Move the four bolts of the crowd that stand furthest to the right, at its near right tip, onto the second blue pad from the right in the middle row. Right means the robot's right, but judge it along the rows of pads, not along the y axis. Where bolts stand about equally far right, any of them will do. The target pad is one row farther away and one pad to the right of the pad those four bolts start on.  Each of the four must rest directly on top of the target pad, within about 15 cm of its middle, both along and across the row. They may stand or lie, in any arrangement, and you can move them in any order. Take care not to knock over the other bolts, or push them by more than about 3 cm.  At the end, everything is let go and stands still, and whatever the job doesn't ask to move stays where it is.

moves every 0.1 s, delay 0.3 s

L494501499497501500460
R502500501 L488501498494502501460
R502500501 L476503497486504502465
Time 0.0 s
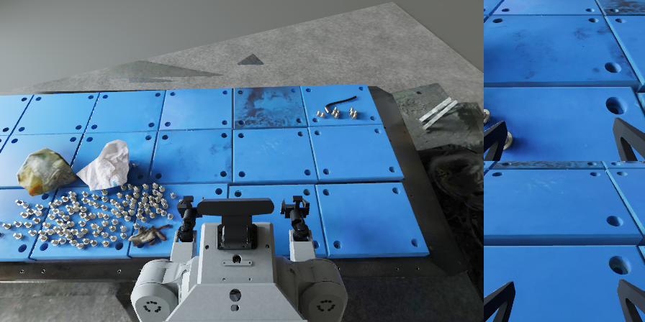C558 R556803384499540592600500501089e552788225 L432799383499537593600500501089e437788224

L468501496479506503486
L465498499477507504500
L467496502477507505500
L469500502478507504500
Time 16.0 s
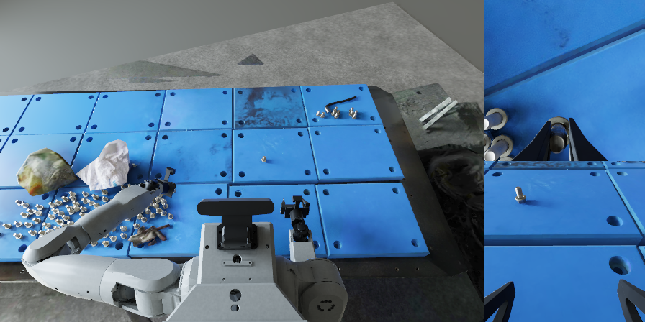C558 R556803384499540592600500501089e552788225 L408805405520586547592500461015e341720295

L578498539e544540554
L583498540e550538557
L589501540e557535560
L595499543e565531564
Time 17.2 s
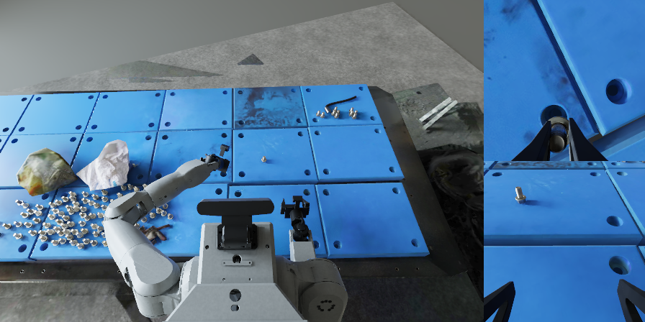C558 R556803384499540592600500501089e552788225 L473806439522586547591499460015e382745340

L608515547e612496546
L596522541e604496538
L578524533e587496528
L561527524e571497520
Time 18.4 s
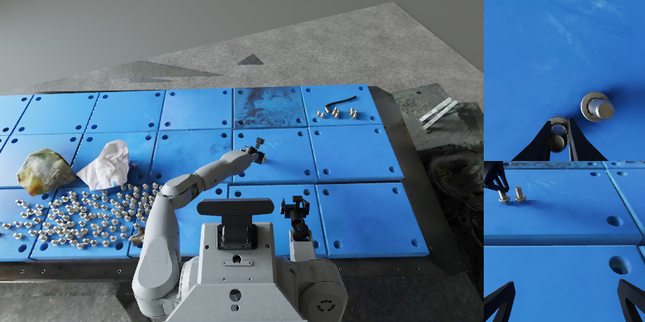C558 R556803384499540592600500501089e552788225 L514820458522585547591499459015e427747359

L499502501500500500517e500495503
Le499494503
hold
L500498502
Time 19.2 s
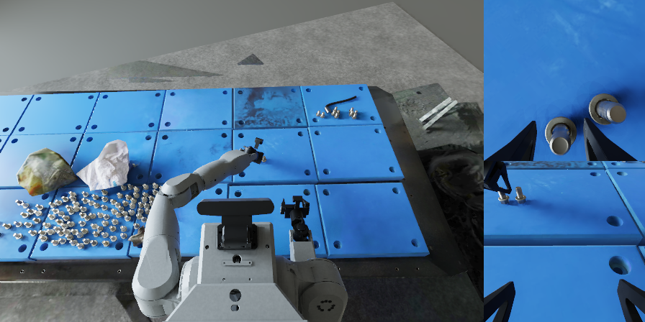C558 R556803384499540592600500501089e552788225 L513821459522585547591499459039e426746360

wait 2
L499494499
L500486499
L499470499
L496459499
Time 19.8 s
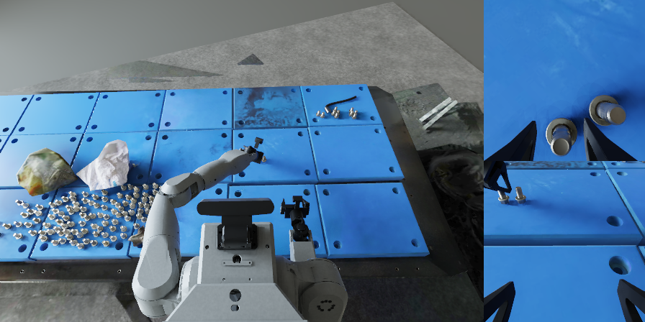C558 R556803384499540592600500501089e552788225 L513821459522585547591499459039e426745360

L483459491
L471467482
L452486466500498501500
L440499458500497502500
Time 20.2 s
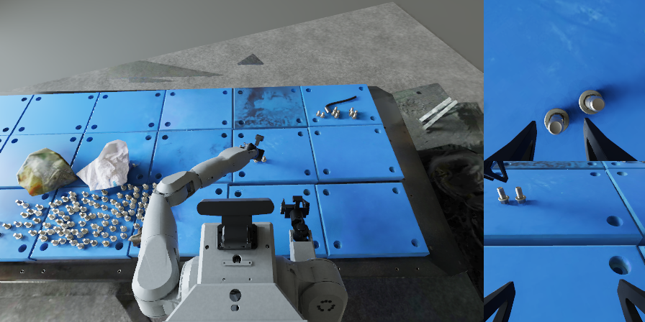C558 R556803384499540592600500501089e552788225 L513807457523585548591498459039e418742360

L434510448499496501500e427500468
L431511443498496501500e425498462
L428505440499494500500e424496456
L424504437500493500500e424495449
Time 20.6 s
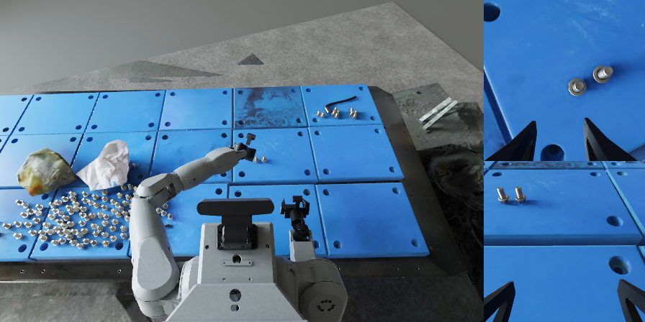C558 R556803384499540592600500501089e552788225 L497801445521584549592499461039e400740354

L420503435500490500500e425494442
L416505430499489501500e425492436
L413506425499487501500e426490430
L410505423499485501500e428485425
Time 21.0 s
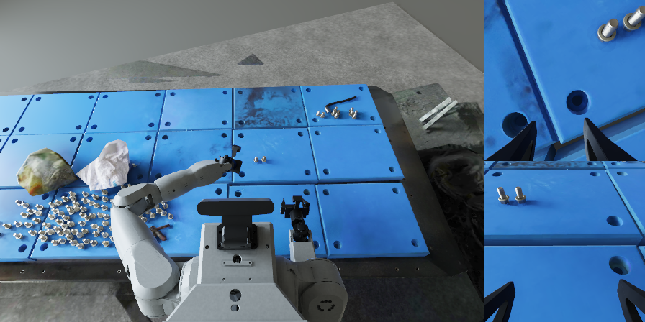C558 R556803384499540592600500501089e552788225 L479803430518585550594499466039e380739342

L408504421499483501500e430480420
L406504419499481501500e433474416
L404503416499480501500e435468413
L401503413499479501500e438461409
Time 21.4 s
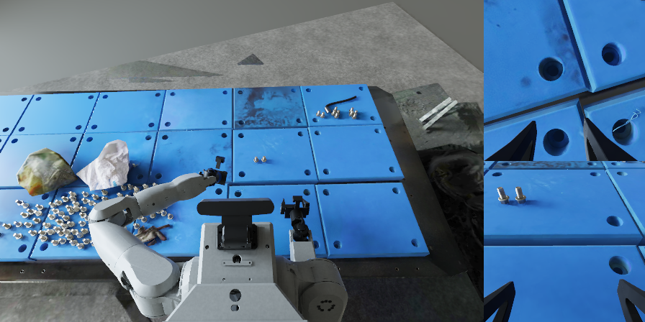C558 R556803384499540592600500501089e552788225 L459804413513585552597499477039e363737327

L399503412499479501500e442454406
L397502410499478501500e446446404
L397502410499478501500e452440404
L396503409499479501500e457433404
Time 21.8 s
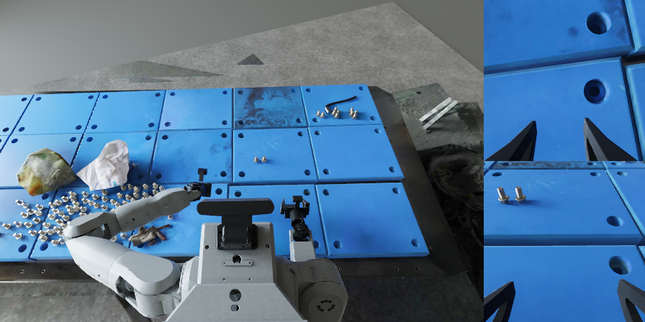C558 R556803384499540592600500501089e552788225 L439805396506585553600499492039e350731309

L404504416499481501500e465434413
L411504423499483502500e472436421
L424506437499486502500e479445436
L436510449499489502500e486456450
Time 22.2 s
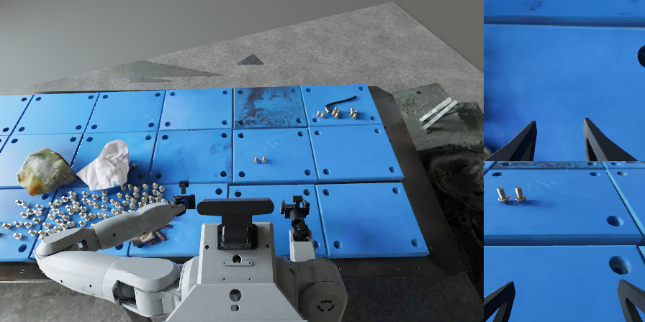C558 R556803384499540592600500501089e552788225 L419806380497585553600499507039e340720291

L456512468499493502500e492473469
L475512487499497502500e498491488
L497510499
L505507504
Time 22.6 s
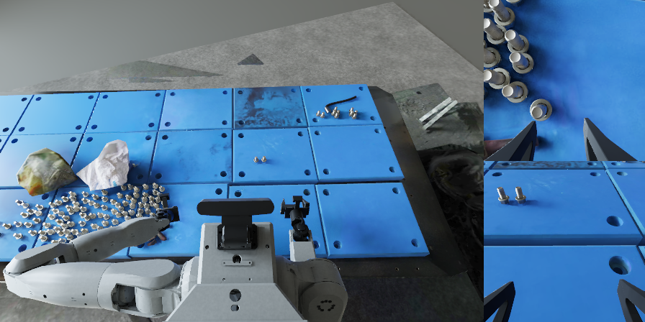C558 R556803384499540592600500501089e552788225 L398809364489585551598501520039e335710277

L503505501
L501502500
hold
hold
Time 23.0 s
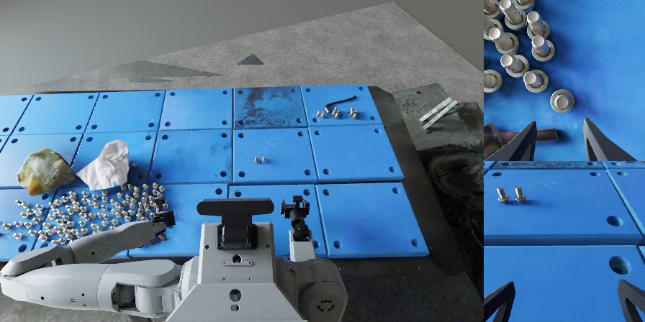C558 R556803384499540592600500501089e552788225 L398812364490585551598500519039e335708275

L500506502
L499511504
L499517507
L500519510
L500517509
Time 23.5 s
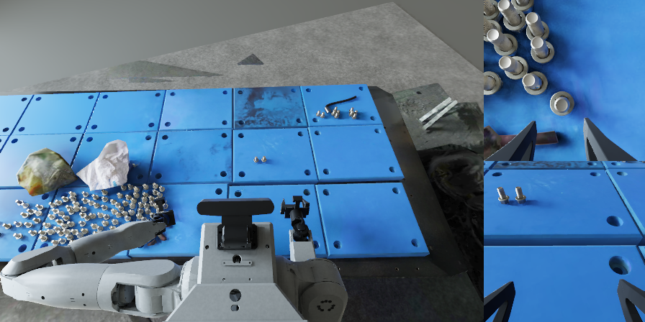C558 R556803384499540592600500501089e552788225 L397813365489585551598501520039e335710276

L501514507
L501510504500500499494
L501507502500500500494
L500504500500500500489
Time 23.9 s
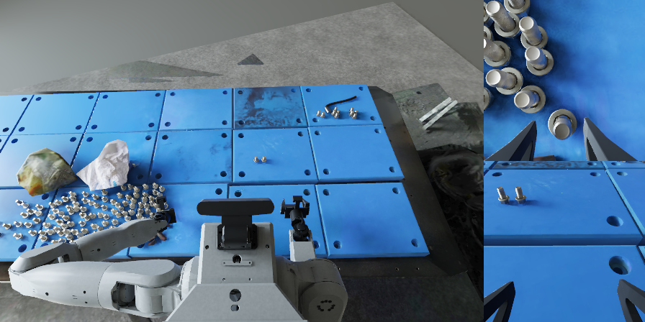C558 R556803384499540592600500501089e552788225 L397819370489585552598500520039e336714279

L501502499500500500489
L500502499499500500489
L500502498499500500489
L500493499500500500490
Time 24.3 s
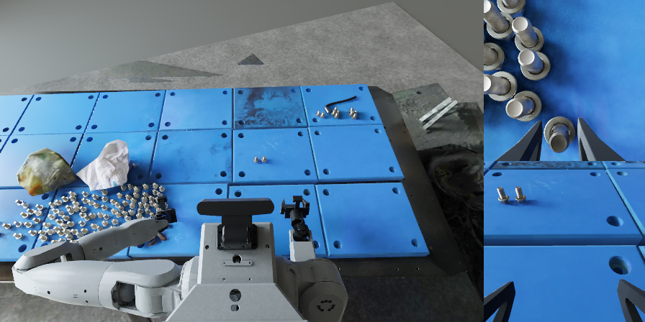C558 R556803384499540592600500501089e552788225 L397820371490585552598500520023e336715280

L501485499500500500492
L500469499500500500495
L499456499500501500495
L496465504501500501504
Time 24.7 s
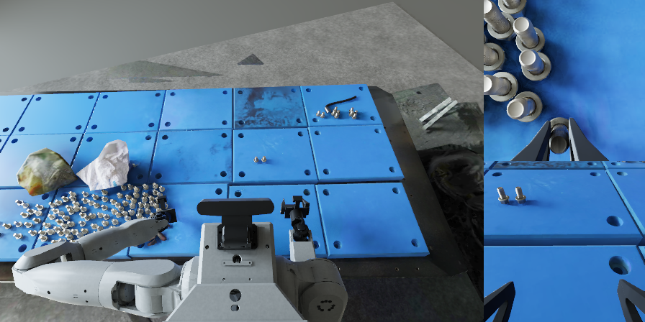C558 R556803384499540592600500501089e552788225 L398820370490585551598499520015e336713279

L495483506
L499498501
L502501499
hold
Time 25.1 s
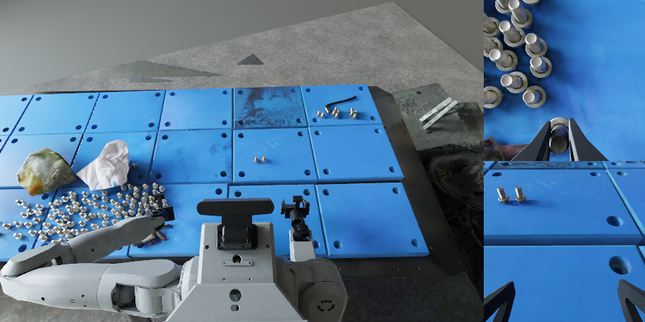C558 R556803384499540592600500501089e552788225 L397807370490585552598500519015e335708276

hold
hold
hold
L504493502
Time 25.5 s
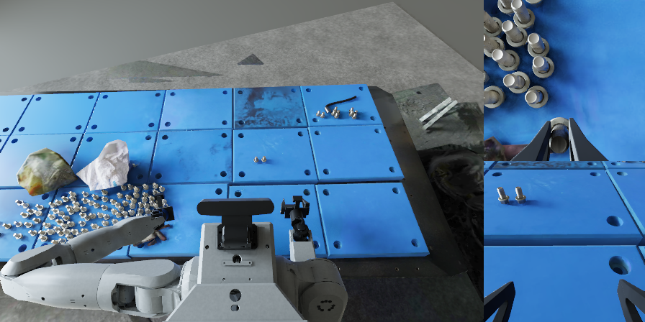C558 R556803384499540592600500501089e552788225 L397809369490586551598500519015e335708276

L506488504
L523488514500503500500
L541488524501505499500
L561492535501509498500
L571497539501511498500
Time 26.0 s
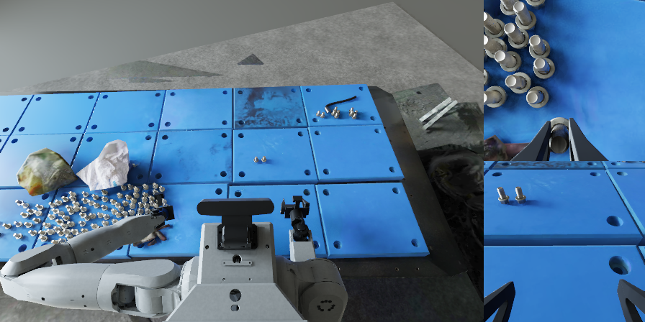C558 R556803384499540592600500501089e552788225 L398807370489586550598502520015e336711279

L574499541501513499500e527549553
L575499544501514500500e533549556
L581499547500516499500e539548559
L587499549500517499500e545545563
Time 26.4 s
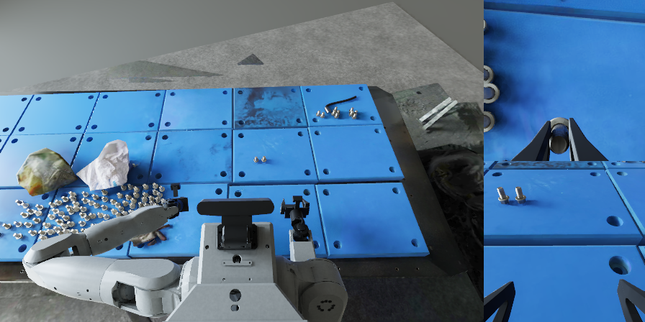C558 R556803384499540592600500501089e552788225 L420805382496586551600500508015e341722292

L591497553501518499500e552543567
L596496556501518500500e559539570
L600495558501518500500e566536572
L605495560501519499500e573532574
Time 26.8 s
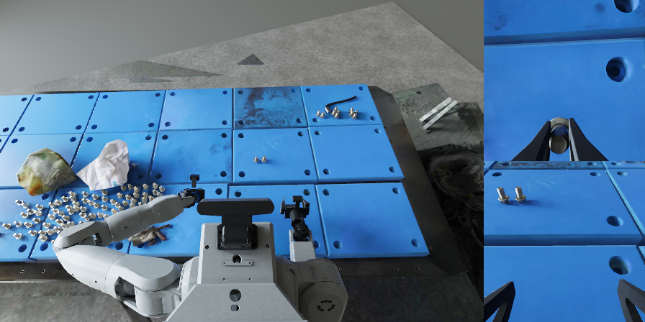C558 R556803384499540592600500501089e552788225 L441806395504586550600499492015e351735308

L610495562501518500500e580527575
L615495563501518500500e587522576
L619494565501517500500e595516577
L623494567501516500500e602510576
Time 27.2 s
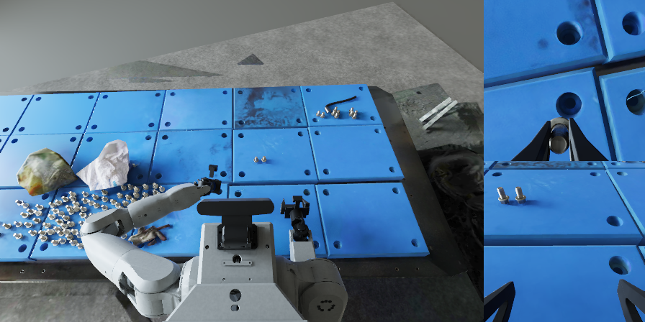C558 R556803384499540592600500501089e552788225 L461806408511586550598500479015e365743324

L627493569501514500500e610505575
L631493571501513500500e619499573
L630499570501511500500e624496567
L630504569501509500500e629494561
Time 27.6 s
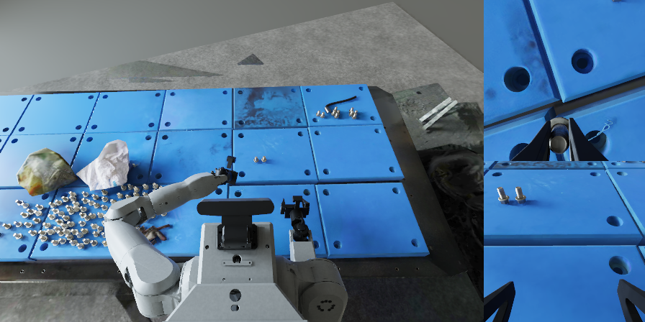C558 R556803384499540592600500501089e552788225 L482807422516586549595500469015e382748338

L618512561501508500500e621494551
L606520554501506500500e614494541
L589524543501505500500e598495531
L571528533501504501500e582497522
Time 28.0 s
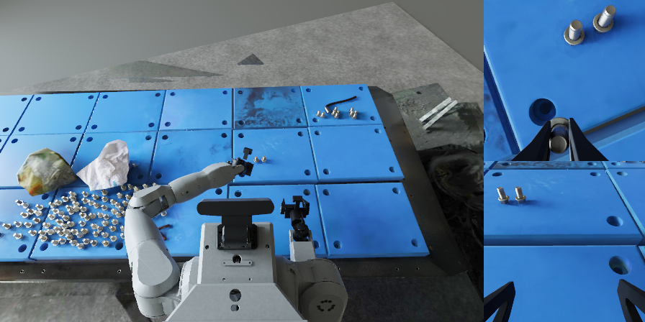C558 R556803384499540592600500501089e552788225 L503808435520586548593499464015e402748350

L552527522501503501500e562499514
L534523513e542500507
L517513506e521500503
L504507502
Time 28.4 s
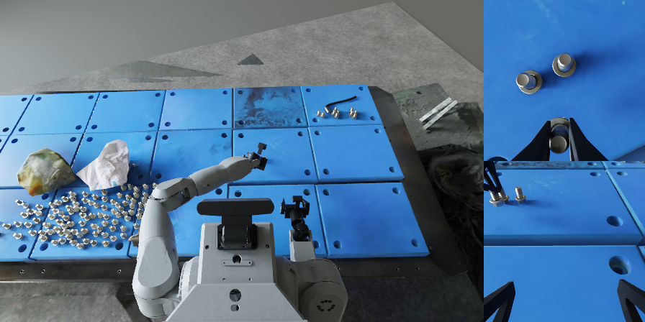C558 R556803384499540592600500501089e552788225 L521816445521586547592499460015e420748357

L496503505
L496503505
L498503502500500500526
L498503501500500500526
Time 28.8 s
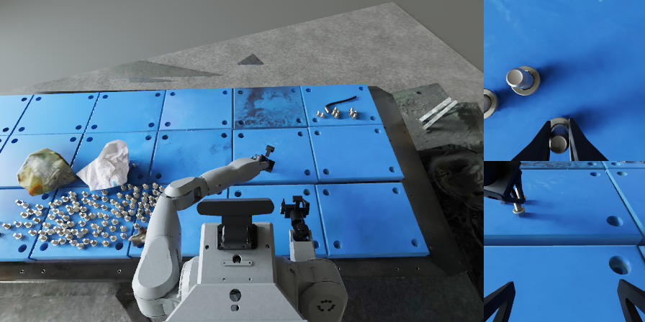C558 R556803384499540592600500501089e552788225 L527821445522586547591499458015e429749358

L498502501500500500517
hold
hold
hold
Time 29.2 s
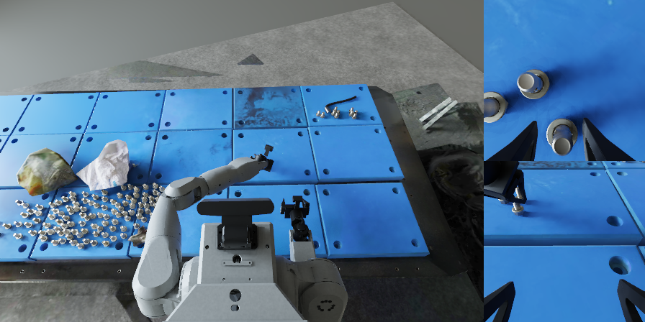C558 R556803384499540592600500501089e552788225 L526821446522586547591499459039e429749358

L499493500
L499486500
L496471500
L495457500
L481457495500499500500
L465466489500498501500
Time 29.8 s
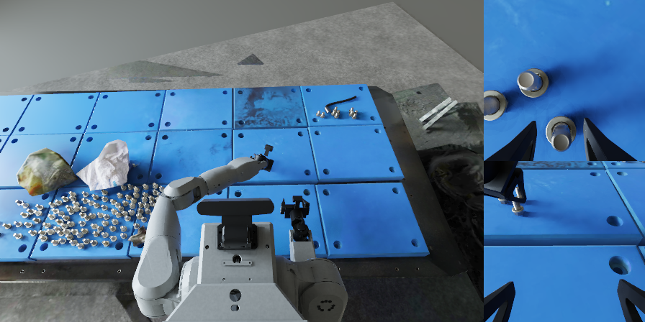C558 R556803384499540592600500501089e552788225 L526818445522586546591499459039e426747359

L443486478498497502500
L430498473497497502500
L422507466495496502500e428490477
L417507463495496502500e425486473
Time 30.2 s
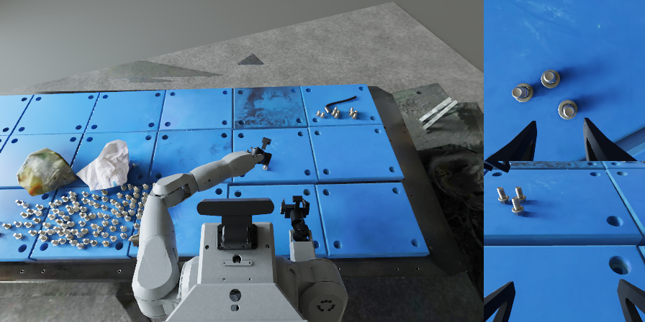C558 R556803384499540592600500501089e552788225 L518799442522585548592498460039e414743358

L415502462495496502500e424482469
L412499461495495502500e424480463
L406499458495494502500e423478457
L401499456495493503500e423475451
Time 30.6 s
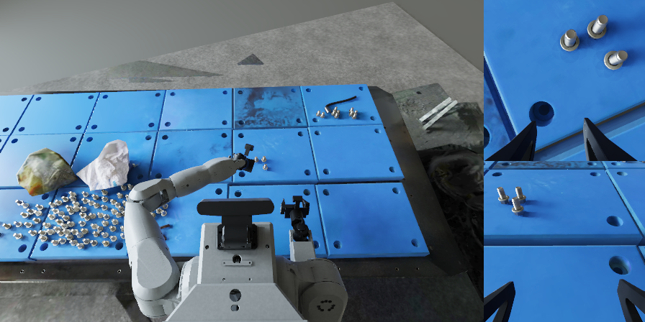C558 R556803384499540592600500501089e552788225 L494804430518588543593498463039e393741350

L397499454494493503500e423472445
L394500450493493503500e424469440
L391500449493493503500e426466434
L388499447493492503500e428463427
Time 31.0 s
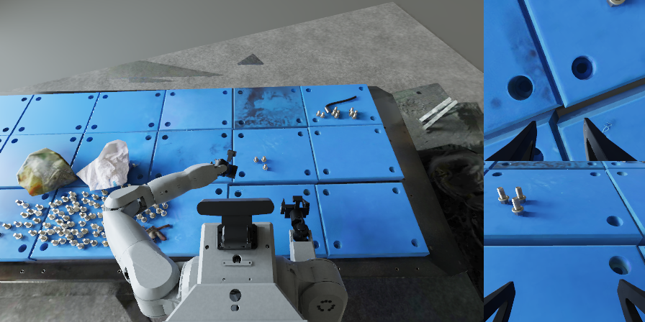C558 R556803384499540592600500501089e552788225 L471803420515590540595498468039e374735340

L385498445493492502500e431461421
L382498442492492502500e434459416
L378498440492492503500e438457410
L375499437492492503500e443455405
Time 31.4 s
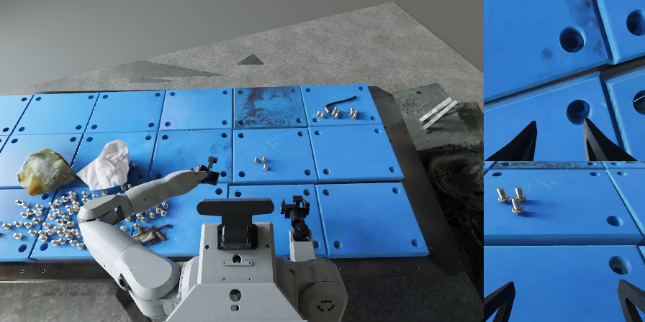C558 R556803384499540592600500501089e552788225 L448804410511592537597499474039e358728326

L374499437493493503500e448454402
L374500436493493503500e455453401
L383503439493494502500e463456409
L392505443494494502500e470459417
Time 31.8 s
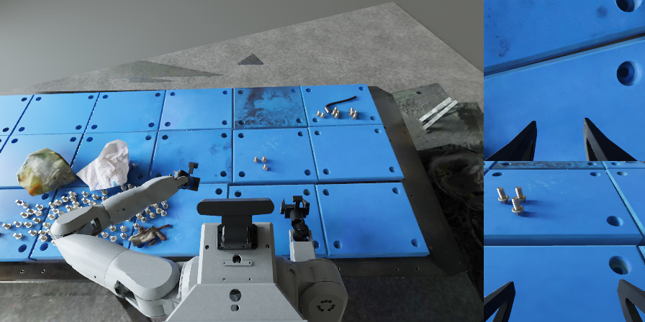C558 R556803384499540592600500501089e552788225 L424802400508594534598499479039e346720309

L409507453495495502500e478467433
L426510462496496502500e485475449
L452514475497497502500e492486470
L479515490498498502500
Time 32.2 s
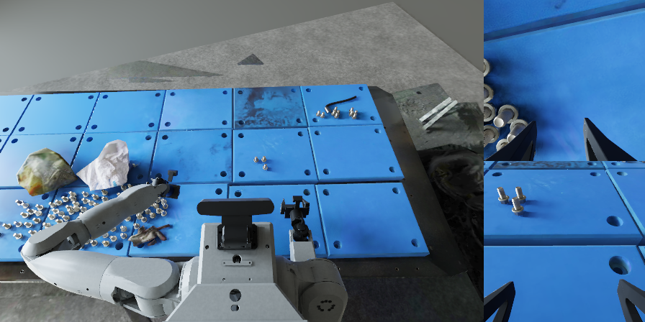C558 R556803384499540592600500501089e552788225 L399803389506595530598499482039e338712292

L502512501
L511508502
L505504501
L501502499
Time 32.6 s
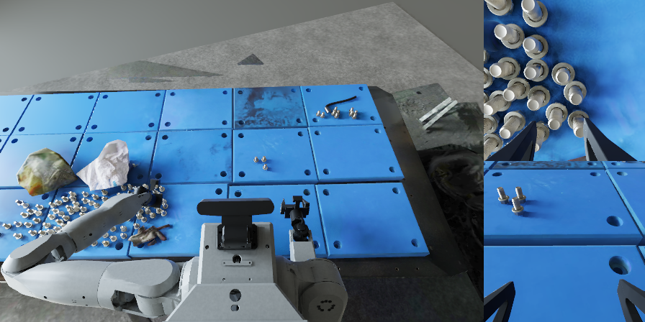C558 R556803384499540592600500501089e552788225 L385809381502596526599501486039e335708282

hold
hold
L499507499
L499513499
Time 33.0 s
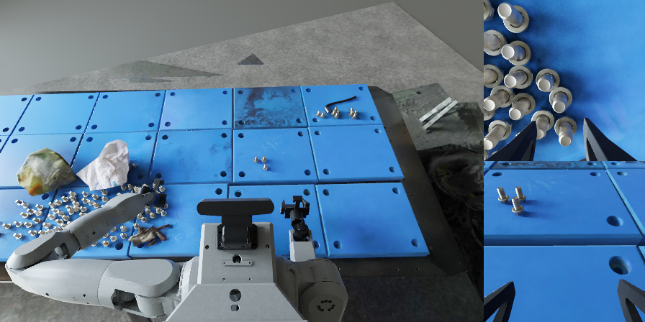C558 R556803384499540592600500501089e552788225 L388810382504596526599500484039e336709284

L500519501
L502522503
L505520503
L504516503
L502511503500500499494
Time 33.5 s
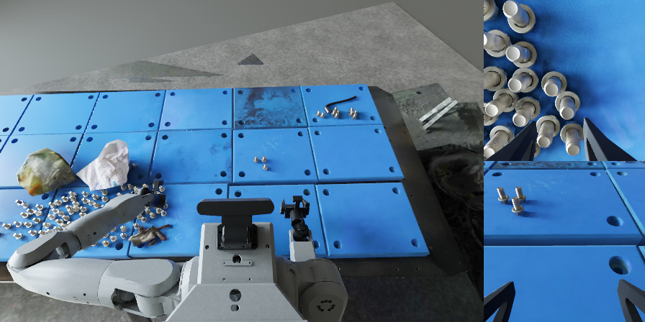C558 R556803384499540592600500501089e552788225 L387815383503596527599501485039e336711285

L501508502500500500494
L501504500500500500489
L501502500500500500489
L501501500500500500489
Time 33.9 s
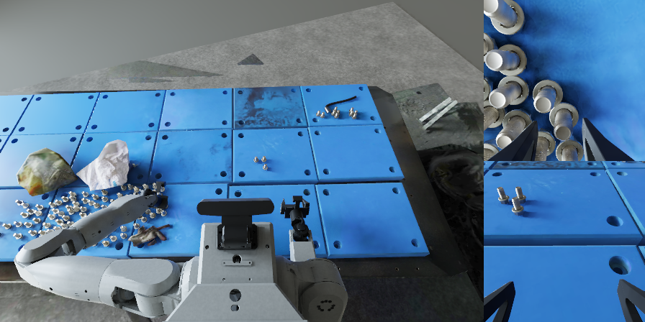C558 R556803384499540592600500501089e552788225 L387820384504596527599500485033e337713288

L501501500500500500489
L501493500500500500490
L500485500500500500492
L500469500500500500495
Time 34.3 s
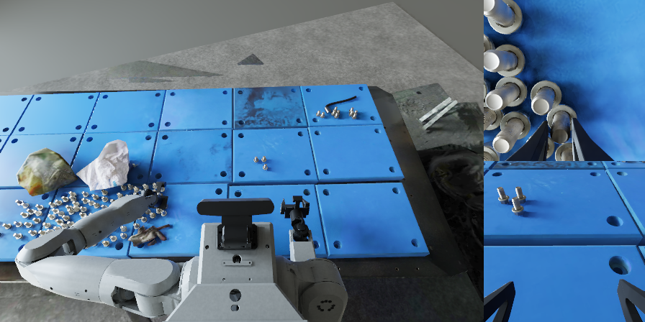C558 R556803384499540592600500501089e552788225 L388820384504596527599500485016e337713288

L499456499500500500495
L497464505501500500504
L497483507
L499498502
